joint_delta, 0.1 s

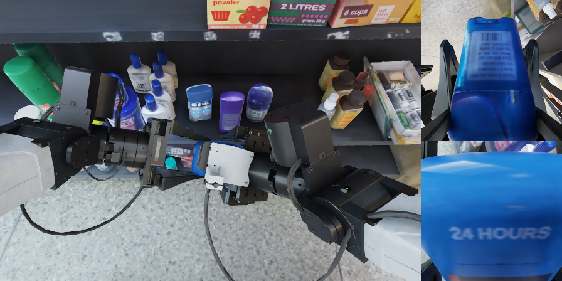R joints 30 70 35 -6 -14 -55, 276 -21 132, 51 58 -63, 83 -15 54, 79. L joints -12 79 45 -21 63 -92, 258 23 178, 7 -93 -37, 82 -15 55, 57. Camera 54 4 554, 53 0 -85, 0 -100 0

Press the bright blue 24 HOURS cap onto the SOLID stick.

R529498533442580512500 L500500500500500500459
